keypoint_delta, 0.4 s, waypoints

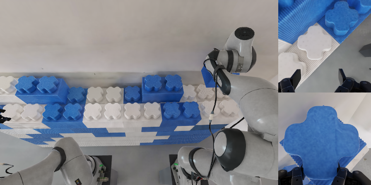R 516 714 603, 28 92 28, 73 -1 -68, 57. L -831 941 370, 21 95 23, 72 0 -69, 78. Camera 2019, 2 86 51, 100 -2 0

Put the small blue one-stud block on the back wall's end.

R657602522524501473466503528 L499499500499501500499500499
